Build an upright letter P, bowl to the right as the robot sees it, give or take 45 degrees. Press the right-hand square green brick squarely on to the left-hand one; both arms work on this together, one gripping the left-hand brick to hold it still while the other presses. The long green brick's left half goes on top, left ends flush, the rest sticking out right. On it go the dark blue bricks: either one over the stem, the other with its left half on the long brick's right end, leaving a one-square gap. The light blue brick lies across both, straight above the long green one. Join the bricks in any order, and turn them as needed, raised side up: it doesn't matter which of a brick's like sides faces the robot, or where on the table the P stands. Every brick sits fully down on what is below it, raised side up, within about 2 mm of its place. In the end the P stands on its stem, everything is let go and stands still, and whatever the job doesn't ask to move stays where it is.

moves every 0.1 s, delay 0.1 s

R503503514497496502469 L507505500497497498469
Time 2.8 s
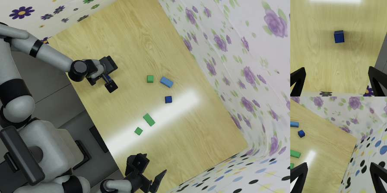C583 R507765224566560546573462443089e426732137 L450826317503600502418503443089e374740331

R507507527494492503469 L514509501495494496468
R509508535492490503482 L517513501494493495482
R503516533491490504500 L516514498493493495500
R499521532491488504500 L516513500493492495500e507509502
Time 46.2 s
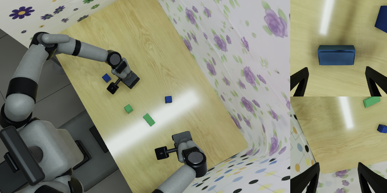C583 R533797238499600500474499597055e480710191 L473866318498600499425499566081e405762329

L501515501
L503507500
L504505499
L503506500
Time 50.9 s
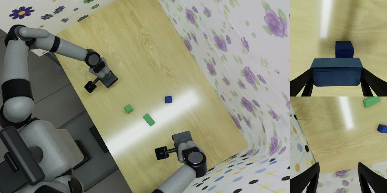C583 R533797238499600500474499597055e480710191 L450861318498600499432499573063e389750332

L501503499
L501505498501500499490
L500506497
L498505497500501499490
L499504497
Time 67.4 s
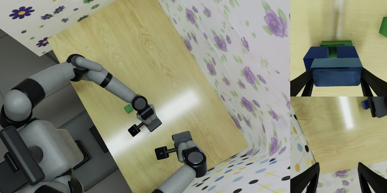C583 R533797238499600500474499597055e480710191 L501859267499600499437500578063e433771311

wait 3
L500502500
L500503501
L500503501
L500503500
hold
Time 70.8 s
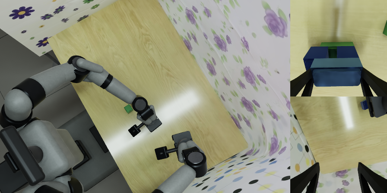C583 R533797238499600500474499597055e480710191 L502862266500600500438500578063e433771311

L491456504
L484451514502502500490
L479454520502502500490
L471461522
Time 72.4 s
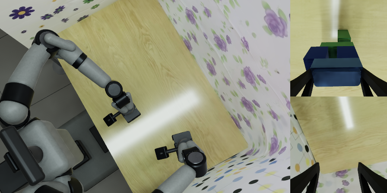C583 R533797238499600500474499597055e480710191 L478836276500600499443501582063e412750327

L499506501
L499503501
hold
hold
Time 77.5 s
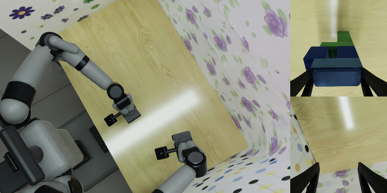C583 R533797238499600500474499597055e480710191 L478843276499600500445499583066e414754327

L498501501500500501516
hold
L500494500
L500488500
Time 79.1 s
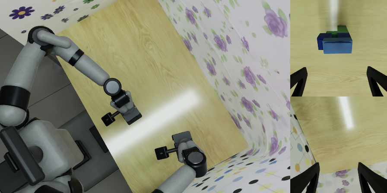C583 R533797238499600500474499597055e480710191 L478822276499600500444499583085e410742328

hold
hold
hold
hold
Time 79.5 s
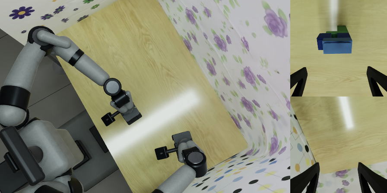C583 R533797238499600500474499597055e480710191 L478822276499600500444499583085e410742328

hold
hold
hold
hold
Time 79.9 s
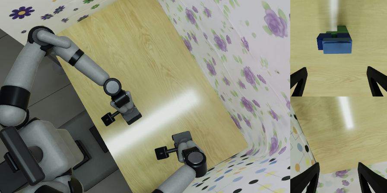C583 R533797238499600500474499597055e480710191 L478822276499600500444499583085e410742328

hold
hold
hold
hold
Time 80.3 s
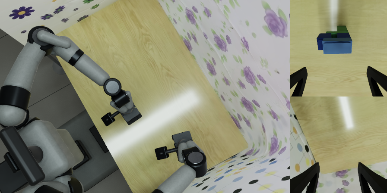C583 R533797238499600500474499597055e480710191 L478822276499600500444499583085e410742328

done
